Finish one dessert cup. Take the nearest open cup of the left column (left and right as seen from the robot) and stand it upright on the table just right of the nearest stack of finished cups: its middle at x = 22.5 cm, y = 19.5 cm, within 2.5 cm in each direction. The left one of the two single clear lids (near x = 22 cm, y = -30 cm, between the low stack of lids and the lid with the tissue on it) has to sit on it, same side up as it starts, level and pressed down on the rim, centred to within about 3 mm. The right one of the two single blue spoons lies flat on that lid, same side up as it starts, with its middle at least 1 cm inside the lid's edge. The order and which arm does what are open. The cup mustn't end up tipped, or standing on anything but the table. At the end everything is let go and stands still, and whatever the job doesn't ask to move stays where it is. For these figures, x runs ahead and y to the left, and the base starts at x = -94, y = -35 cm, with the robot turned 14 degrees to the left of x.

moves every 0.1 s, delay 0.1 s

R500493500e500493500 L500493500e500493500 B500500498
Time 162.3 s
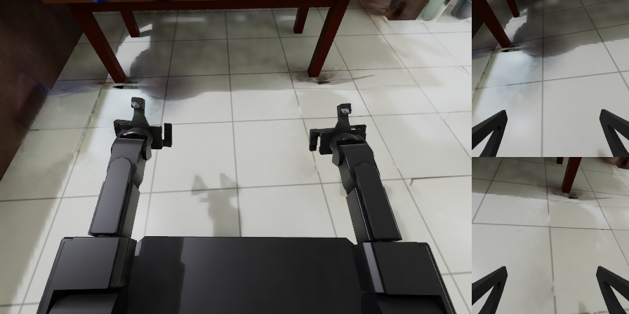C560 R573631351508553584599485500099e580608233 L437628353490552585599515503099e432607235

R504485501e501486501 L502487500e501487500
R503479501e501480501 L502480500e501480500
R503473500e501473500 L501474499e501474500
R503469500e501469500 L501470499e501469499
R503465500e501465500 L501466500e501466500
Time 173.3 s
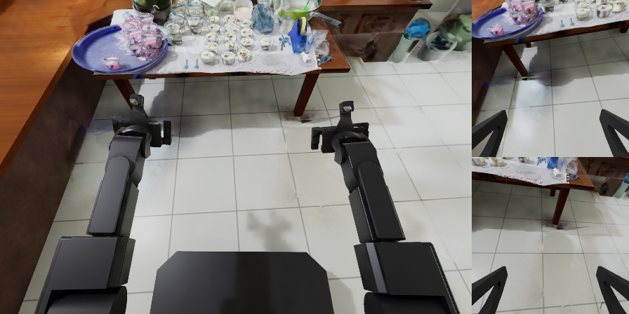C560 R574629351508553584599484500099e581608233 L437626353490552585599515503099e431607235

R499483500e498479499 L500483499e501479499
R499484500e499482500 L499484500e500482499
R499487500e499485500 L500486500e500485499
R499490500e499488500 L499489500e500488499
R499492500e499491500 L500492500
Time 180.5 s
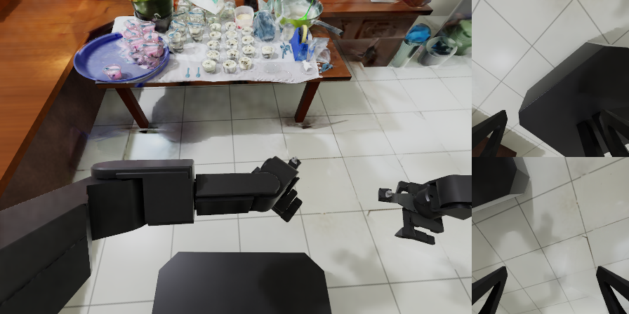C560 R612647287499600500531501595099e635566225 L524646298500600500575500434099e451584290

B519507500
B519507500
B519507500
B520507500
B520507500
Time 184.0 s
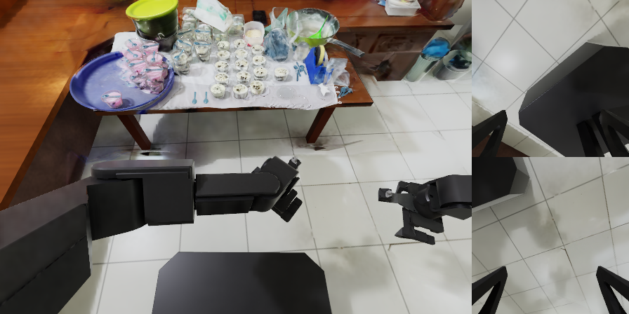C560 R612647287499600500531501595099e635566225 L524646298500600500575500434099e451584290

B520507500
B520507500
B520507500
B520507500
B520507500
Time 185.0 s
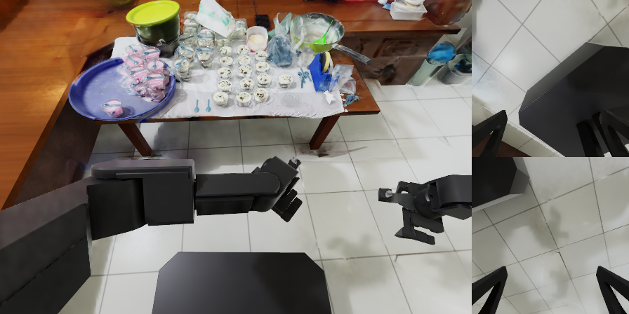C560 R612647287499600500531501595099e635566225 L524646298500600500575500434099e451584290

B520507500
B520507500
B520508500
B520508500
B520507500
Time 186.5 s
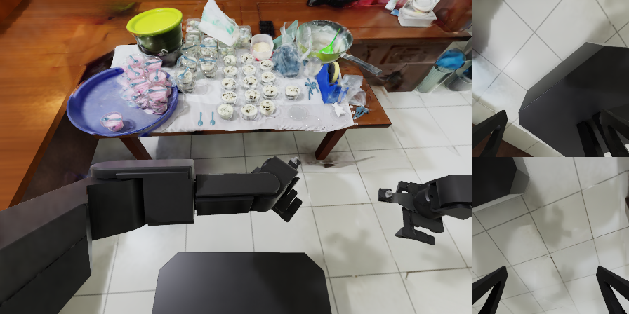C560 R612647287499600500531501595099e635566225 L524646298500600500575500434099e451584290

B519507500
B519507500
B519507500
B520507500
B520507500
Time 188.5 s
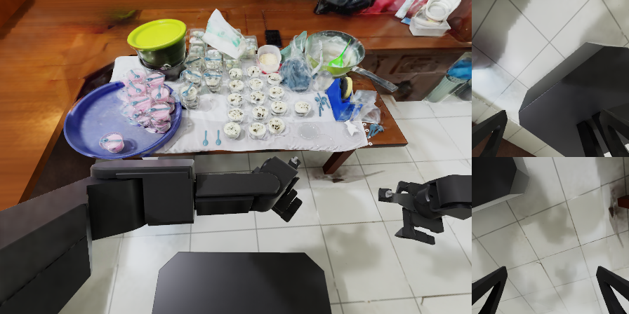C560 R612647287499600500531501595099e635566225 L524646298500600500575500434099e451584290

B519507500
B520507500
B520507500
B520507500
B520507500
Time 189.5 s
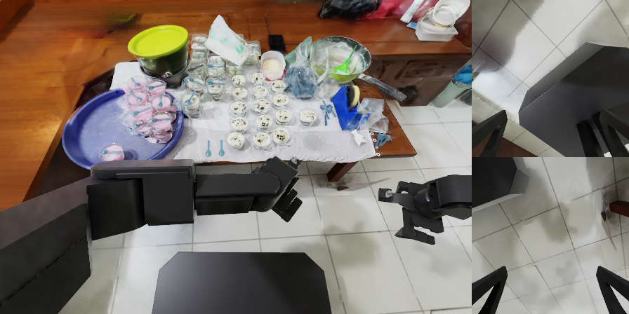C560 R612647287499600500531501595099e636566225 L524646298500600500575500434099e451584290

B519507500
B520507500
B520507500
B520507500
B520507500
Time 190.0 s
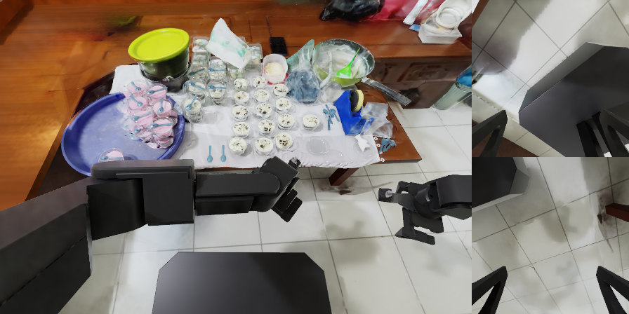C560 R612647287499600500531501595099e635566225 L524646298500600500575500434099e451584290

B520507500
B519507500
B519507500
B519507500
B520507500
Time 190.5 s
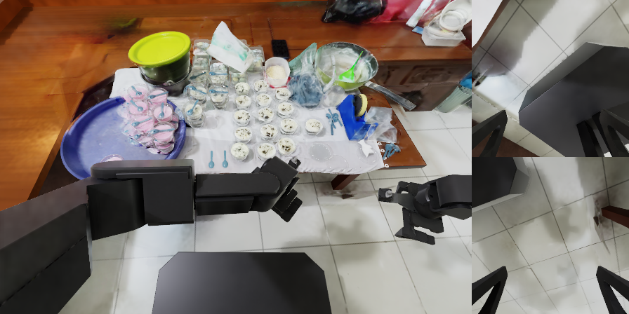C560 R612647287499600500531501595099e635566225 L524646298500600500575500434099e451584290

B520507500
B520507500
B520507500
B520507500
B519507500
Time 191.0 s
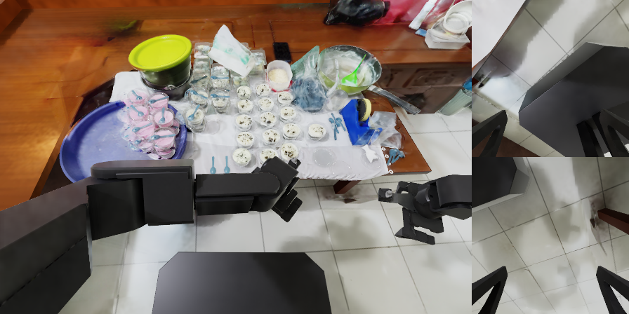C560 R612647287499600500531501595099e635566225 L524646298500600500575500434099e451584290

B519507500
B519507500
B519507500
B520507500
B520507500
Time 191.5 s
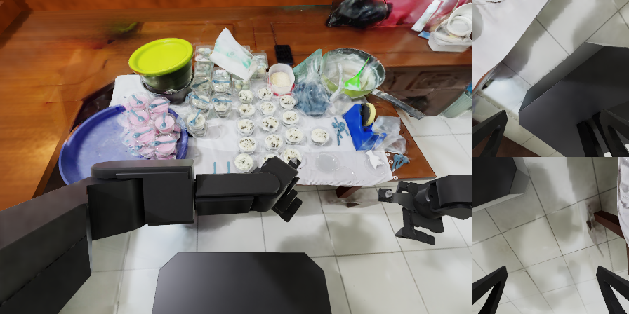C560 R612647287499600500531501595099e635566225 L524646298500600500575500434099e451584290

B520507500
B520507500
B520507500
B520507500
B520507500
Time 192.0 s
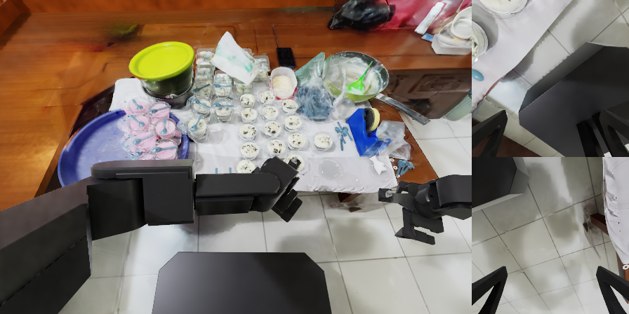C560 R612647287499600500531501595099e635566225 L524646298500600500575500434099e451584290

B519507500
B519507500
B519507500
B519507500
B520507500
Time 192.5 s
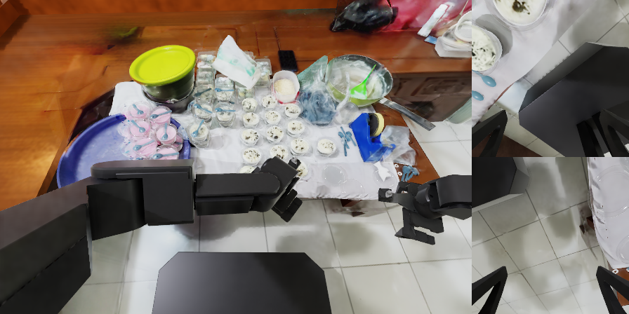C560 R612647287499600500531501595099e635566225 L524646298500600500575500434099e451584290

B520507500
B520507500
B520507500
B520507500
B519507500
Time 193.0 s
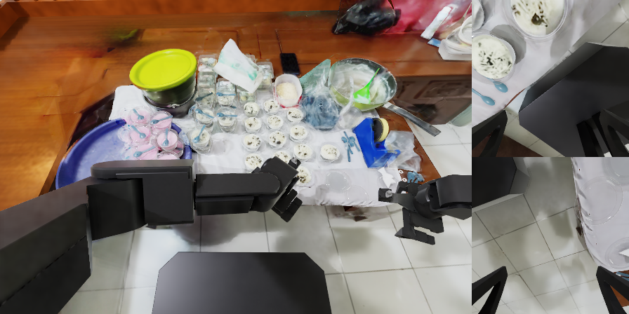C560 R612647287499600500531501595099e635566225 L524646298500600500575500434099e451584290

B519507500
B519507500
B520507500
B520507500
B520508500
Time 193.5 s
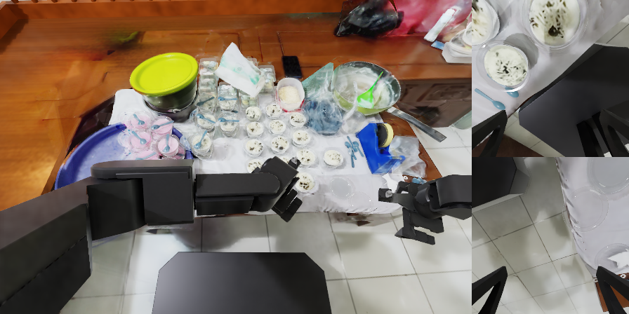C560 R612647287499600500531501595099e635566225 L524646298500600500575500434099e450584290

B520508500
B520508500
B520507500
B519507500
B519507500
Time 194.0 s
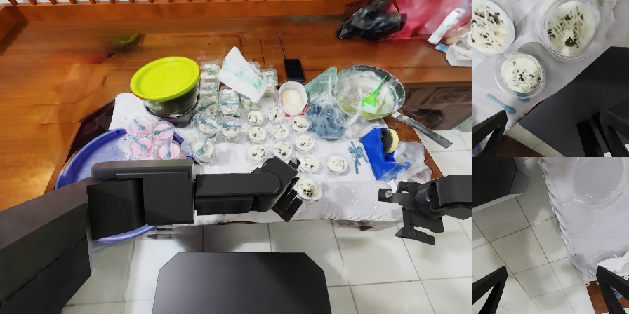C560 R612647287499600500531501595099e635566225 L524646298500600500575500434099e450584290

B519507500
B520507500
B520507500
B520507500
B520507500
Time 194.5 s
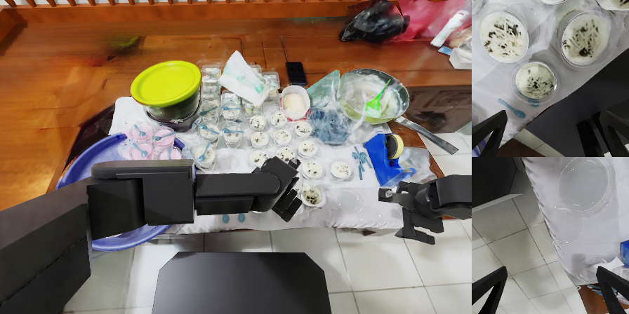C560 R612647287499600500531501595099e635566225 L524646298500600500575500434099e451584290

B520507500
B519507500
B519507500
B519507500
B519507500
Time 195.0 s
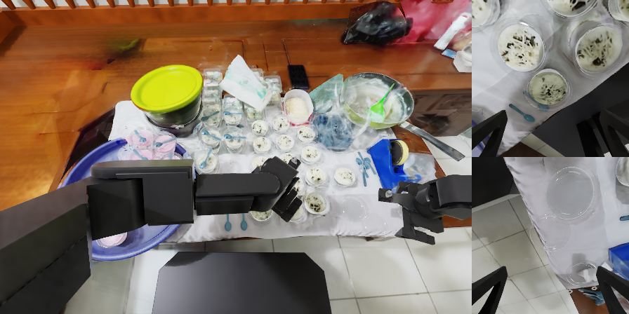C560 R612647287499600500531501595099e635566225 L524646298500600500575500434099e451584290

B520507500
B520507500
B515506500
B510504500
B506503500
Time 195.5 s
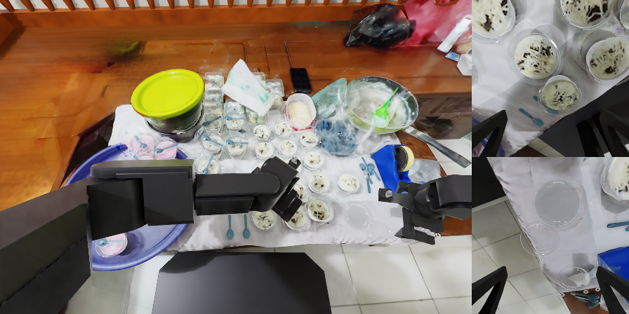C560 R612647287499600500531501595099e636566224 L524646298500600500575500434099e451584289

hold
hold
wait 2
R501507496 L500503495500501500500
R502515492500501499500 L499506490
R503526484498503499500 L499510484500502501500
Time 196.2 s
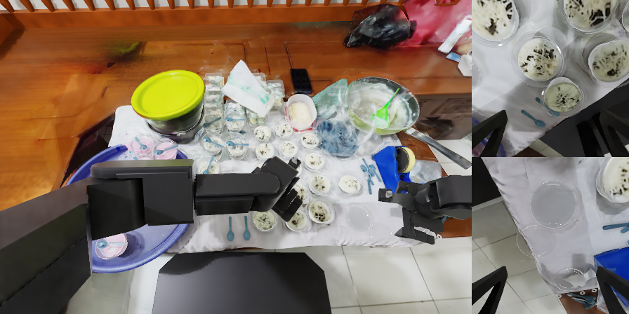C560 R613647288499600502531499595099e635566224 L524646298501600501575500434099e451584290

R501533477497503500500 L498514479499503501500e504498501
R498533474496503501500 L499513479499503501500e504496503
R498527480497502501500 L498509489501504501500
R500522486 L501505499
R498520488497502501500 L499507498
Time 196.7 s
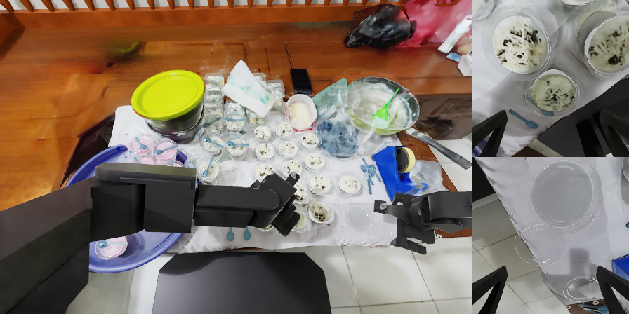C560 R614658283501600502534498594099e633569222 L524652291500600500574500432099e452585289

R497518488497502501500 L499507497e504496504
R497514491 L498508496e505495505
R498512493 L497506498
R498512494 L499502506
R497513494 L500503504
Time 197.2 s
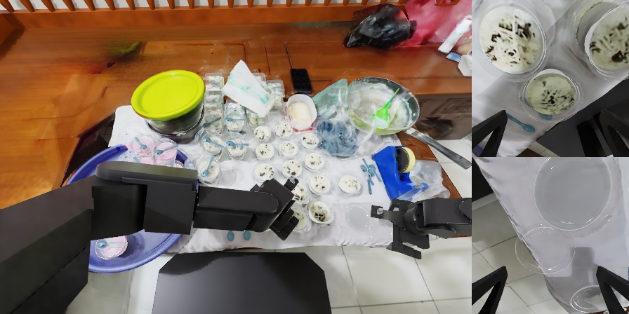C560 R615663281500600500535499594099e632571222 L523656289501600500573499432099e452585289

R496512496 L500504502
R497509498 L501503501
R497506498 L501501499e505496503
R498504499 L502500498e505496504
R497503499 L502499501
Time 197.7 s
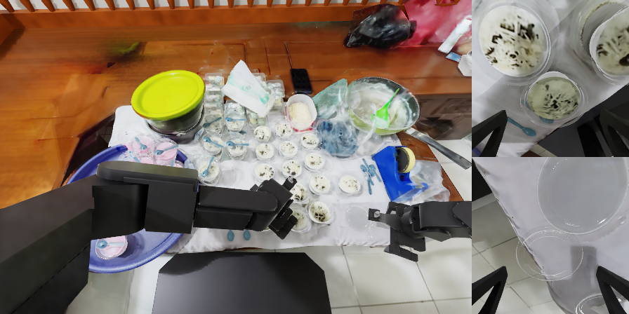C560 R615666280500600500535500594099e631573223 L523657290500600500574500432099e452585289

R497503498 L503497503
R497503498 L502498502
R497503498 L500498502
R497502498
hold
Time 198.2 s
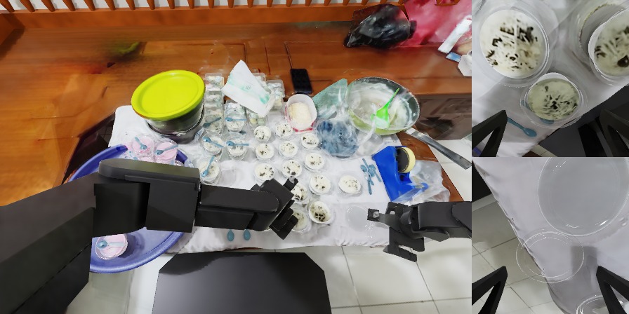C560 R614667279500600499535501594099e631573223 L523657290500600501573500432099e453584290

hold
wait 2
R499502500 L502503499
R498505500 L503507499
R498506500 L502509499
R498505500 L500509497
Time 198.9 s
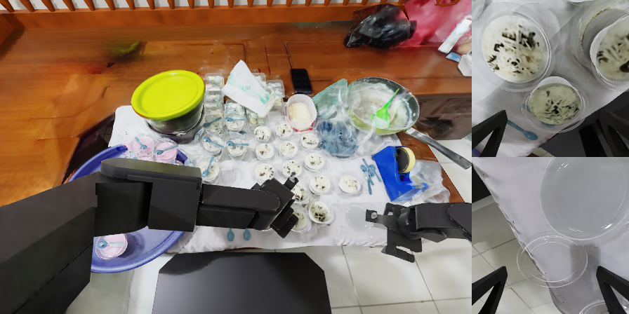C560 R613669279500600499535501594099e630574223 L524658291500600502573501432099e454584290

R500502501 L499508496
R500501501 L500508494
R500502502 L500509492
L500508492
R500501501 L500505492
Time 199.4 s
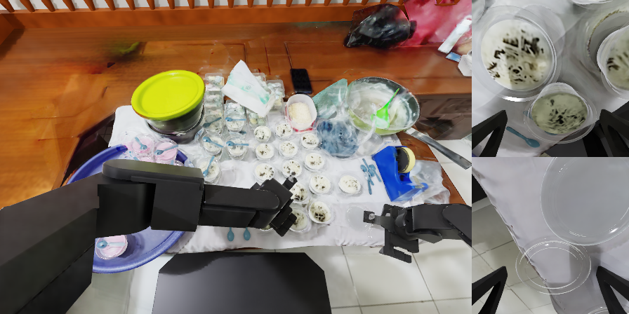C560 R613671279500600499535501594099e630575224 L524661293500600503573502432099e455584290

R500501501 L501503493
L502502493
L502502493
R501501500500500500495 L501502493498500500495
R501501500500500500495 L501502495499500500495
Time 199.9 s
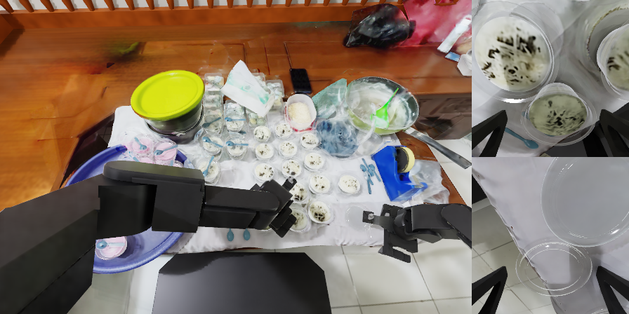C560 R613671279500600499535501594098e629575224 L524662292500600502573501432098e455585289

R501501500500500499490 L501500498500500500490
R500501498500500500490 L500499499500500500490
R499500497499500500490 L500499500500500500490
R500500497499500500490 L500499500500500500490
R499500497499500500490 L500499500500500500490
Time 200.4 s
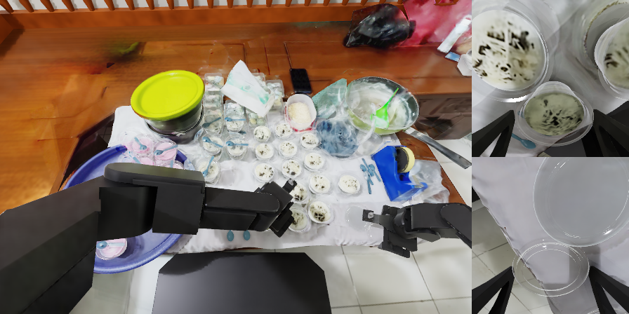C560 R613671280500600501535499594081e629575224 L524662291500600501573501432080e455585289

R499500498499500500490 L500499499500500500490
R499500498500500500495 L500499499500500500490
R499500498500500501495 L500499499500500500490
R499500499500500501495 L500499500500500500490
R500499499500500500505 L500499499499500500495
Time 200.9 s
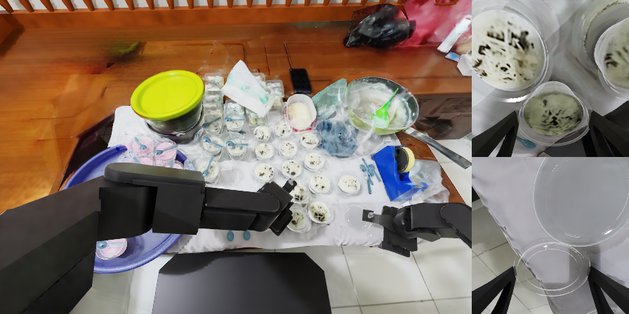C560 R613671280500600500535499594079e629575224 L524662291500600501573501432072e455585289

L500499500500500500495
L500500500500500500495
L500500499500500500505
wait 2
R502496496 L500489500
R505493493 L500480500
R506481493 L490474502
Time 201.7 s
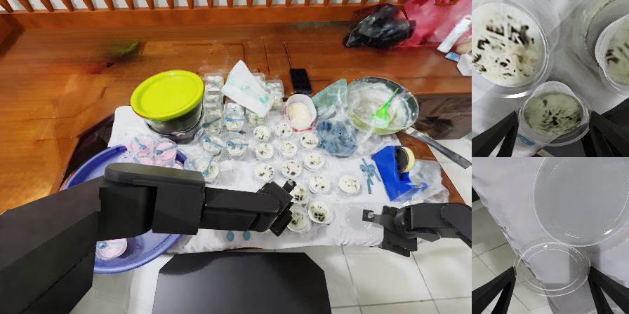C560 R613671280500600500536500593079e630575224 L524661289499600499574500432072e454585289

R504471494 L479473506502501499500
R506460504 L463482514
R506454511503498499500 L461489516503501499500
R504465509503498499500 L472493513
R493471510503500498500 L482493523502507500500
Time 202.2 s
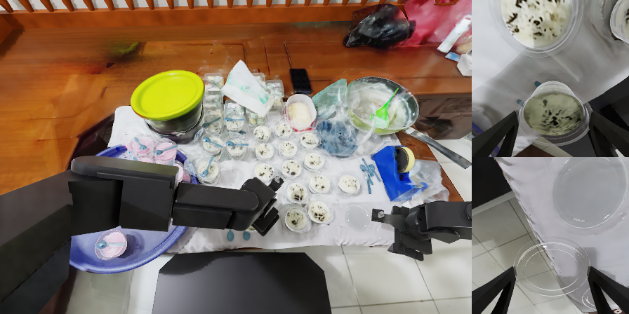C560 R613660277499600497536503593079e633570220 L511655289499600498573499432072e443582291

R481471512502502499500 L490492535502515499500
R484477514504500500500 L490492535504509501500
R479485517504501501500 L486497539504506503500
R473489518502503501500 L490500538502512502500
R469490520504502502500 L490499539503509502500
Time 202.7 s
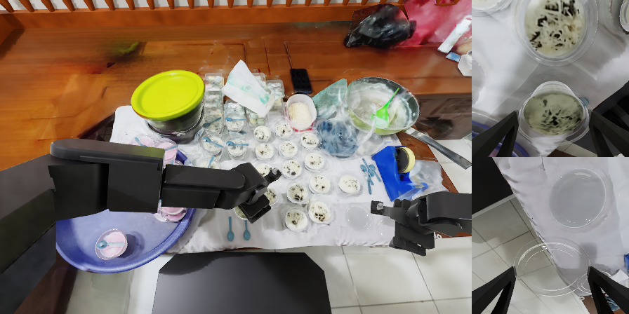C560 R608653279502600496541503591079e633570219 L509654298502600498557497418072e438575295

R471489522504502501500 L490496547504508502500
R470489519503503501500 L492498544502511501500
R471490519504502502500 L492497541503508502500
R469489519503502502500 L494500538503505502500
R471489519502503500500 L497505530502506501500
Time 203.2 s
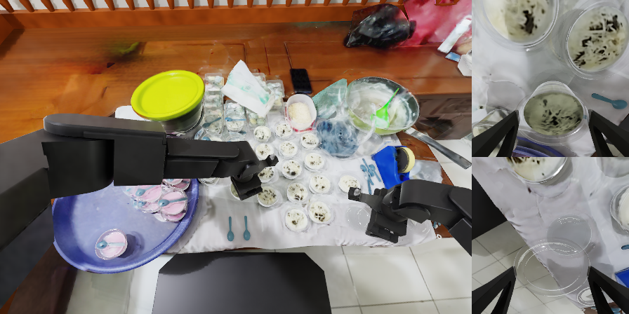C560 R596651286502600497547502588079e626579223 L507655314501600499541498409072e440568301

R472489520504501502500 L495505524502503502500
R475489516504501502500e499500515 L494503520503500502500
R483490513e503496516 L497503515
R485489513502499500500 L499503511
R490489513 L499502509
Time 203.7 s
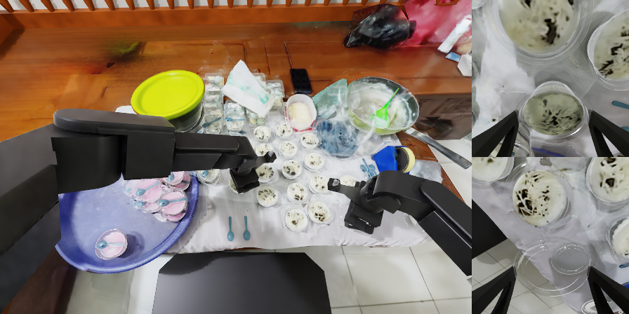C560 R584651291500600497551502586079e622583228 L506659319501600499537499407072e443567302

R491490511503501500500 L498502508
R490492508e505493511 L498501507
R490492507e507490513 L499501505
R496489508502499499500 L499502504
R500489509 L499503503
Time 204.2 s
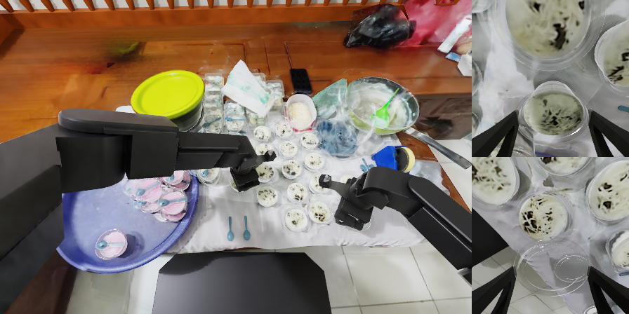C560 R578651293499600497553503585079e622583233 L506661321501600500537500407072e445567302

R497489510 L498504503
R496490509e507490512 L499503502
R496490508e508489511 L498501503
R502490505 L499500503
R507491505 L499500503
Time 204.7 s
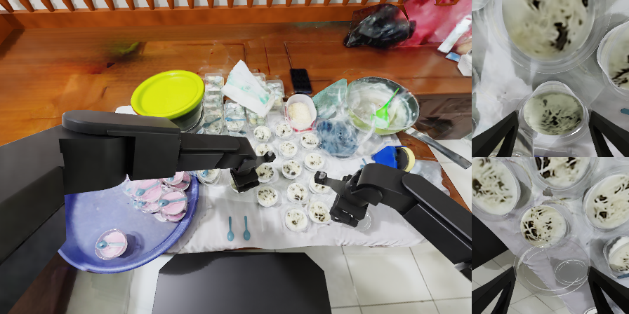C560 R575650295499600498553503585079e622583236 L506662321501600500537500407072e445568302

R506490505 L498500503
R506490506 L498499503
R504492504 L498499503
R501495503 L498499503
R501497501 L498499503
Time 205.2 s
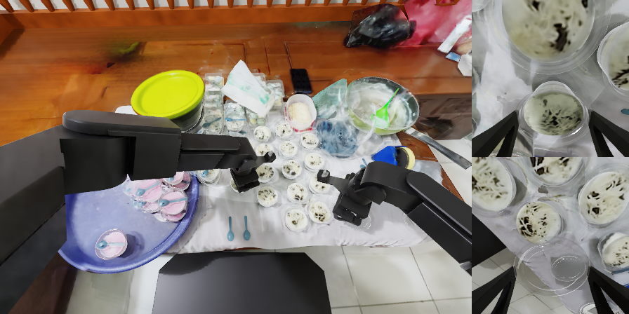C560 R577649296500600499553501585079e623581236 L506662321501600500537500407072e446568302

R501498501 L498499503
R501498501 L498499503
L498499503
L498499503
L498499503
L498499503
L498499503500500501522
L498499502500500501522
L499498503500500500514
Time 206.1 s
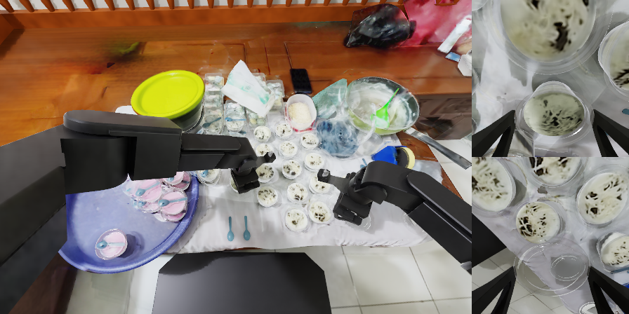C560 R577648296500600499553500585079e623581236 L506663321500600500537500407085e446568302

L501497501
L500498501
L500498501
L500498501
L500493502
L500488504
L501483505
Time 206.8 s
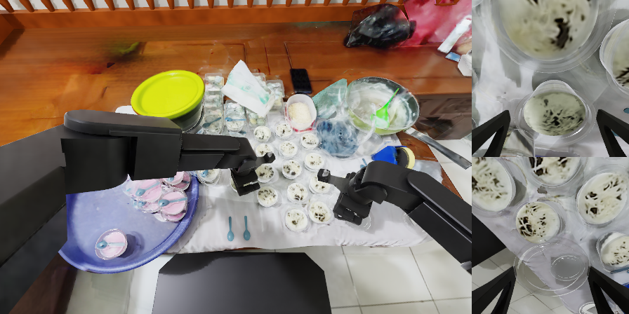C560 R577648296500600499553500585079e624581236 L506663321499600500536500407092e446567302

Re506491507 L501481505
Re507489509 L500471502
R502500498 L502462499
R498502497 L505470500
R489502500499502501500 L503477488501497497495
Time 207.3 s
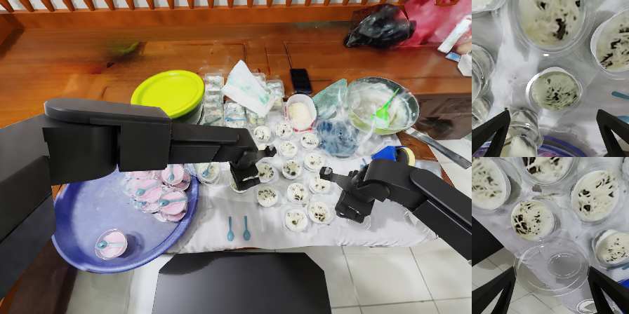C560 R578647297501600500553499585079e625579238 L505652322498600500536501407092e441563304

R484500504e496500513 L497479473500492499495
R478500505500502502500e495500516 L496479467499493498495
R471497511501502501500 L497486461498493497490e477512486
R464496513500503501500 L495492458498491497495e479517483
R455496515501503503500 L493495454498490497495
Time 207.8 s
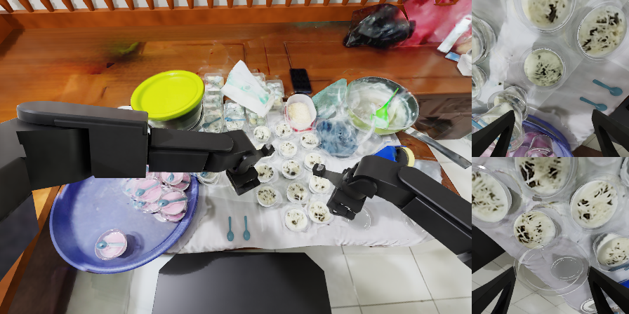C560 R572647299503600499558499582079e623580243 L502644312498600502551503414080e433563302

R470497510501501503500e490502521 L497495470499496498500
R475498510501502501500e492498524 L496495473498496497495
R475497512500503499500 L488496474499490499490
R466496516500503500500 L482498465498489499491
R468499510 L492498473498494498500e490503493
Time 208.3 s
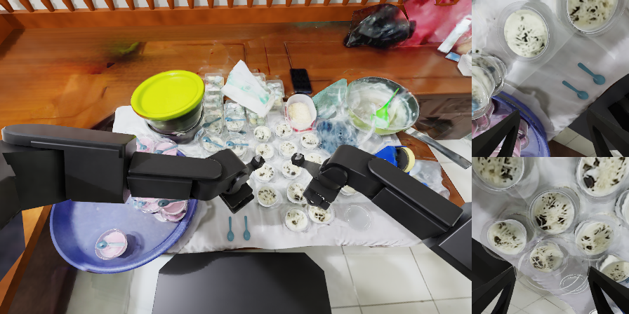C560 R558645305501600499562500578079e615584252 L496643299498600502565503424069e426569296

R473501510500503501500e486499525 L493497480499494498490e492500496
R475502512500505498500e485496529 L486498484500491500495
R469499517500503498500 L484498482500490499493
R475501510 L489501482498494499500
R473503508500503501500 L490500482498494499495
